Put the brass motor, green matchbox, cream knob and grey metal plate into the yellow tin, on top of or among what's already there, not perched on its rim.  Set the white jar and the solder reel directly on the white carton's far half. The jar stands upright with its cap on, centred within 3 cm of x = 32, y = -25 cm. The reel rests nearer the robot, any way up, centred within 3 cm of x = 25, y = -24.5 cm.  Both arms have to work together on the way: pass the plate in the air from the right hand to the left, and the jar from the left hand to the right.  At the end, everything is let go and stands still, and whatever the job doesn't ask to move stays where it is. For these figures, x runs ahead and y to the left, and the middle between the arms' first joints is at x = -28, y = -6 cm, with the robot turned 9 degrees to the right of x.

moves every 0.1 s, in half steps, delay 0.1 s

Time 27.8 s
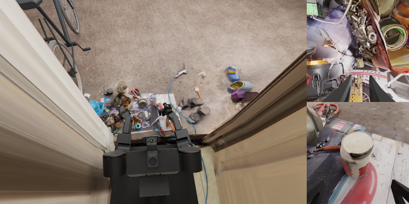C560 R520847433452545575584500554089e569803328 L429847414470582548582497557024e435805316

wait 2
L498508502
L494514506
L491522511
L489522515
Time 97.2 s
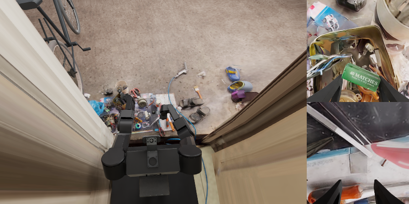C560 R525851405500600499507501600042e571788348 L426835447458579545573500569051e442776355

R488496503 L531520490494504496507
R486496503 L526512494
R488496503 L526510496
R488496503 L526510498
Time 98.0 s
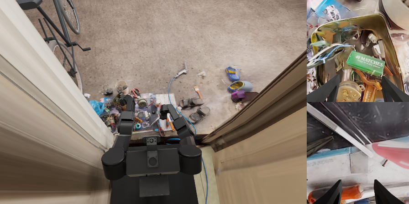C560 R524851405500600499507501600042e570788349 L428835443460582541573501569059e443779352

R490498501 L526472506506504500500e498506496
L522478500e494506496
Re508492507 L512480499502506504500
Re510490507 L498484496
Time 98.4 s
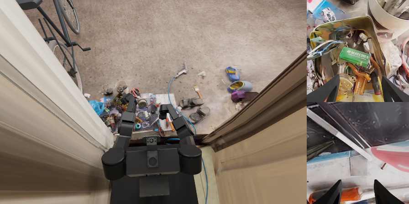C560 R522850405499600499506501600042e569787350 L433830444462582543574499567059e442780351

R510498503 L496484494
R516498505 L504486494
R516498503 L504486494
R516498503 L502490496
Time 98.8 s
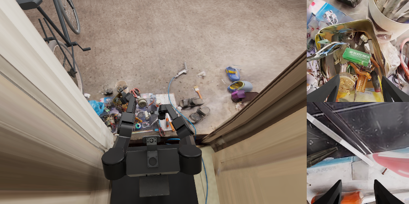C560 R520850405499600499505501600042e569787350 L433827443462582543574499567059e441781350

R516500503 L500496498
R516498503 L500502496
R516498503 L500502496
R516498503 L500502496
R516498503 L500502496
R516500503 L500502496
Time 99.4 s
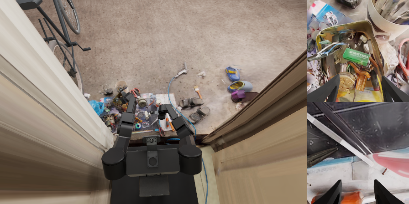C560 R520850405499600499505501600042e569787350 L433826443462581544574499567059e441782350

R516500503 L500502496
R512500503
R506500502
R506500502
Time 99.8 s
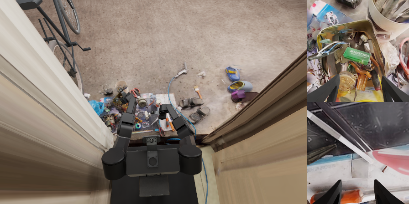C560 R522850405499600499506501600042e570786350 L433827443461581544574500567059e441782350

R506498502
R506498502
R506498502
R506498502
R506498502
R506500502
R506500500
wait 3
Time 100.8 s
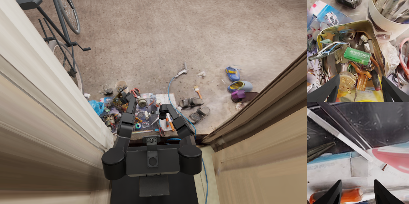C560 R523850405499600499506501600042e570786350 L433827443461581544574500567059e441782349

hold
R500508502502498500500
R498516504
R504520502
R504514502498498496500
R502516502
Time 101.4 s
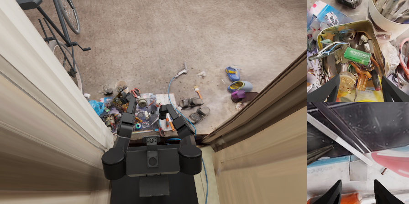C560 R522852406498600500505500600042e570786351 L433827443461581544574500567059e441782349

R500516502
R496518498
R496516498
R496512498
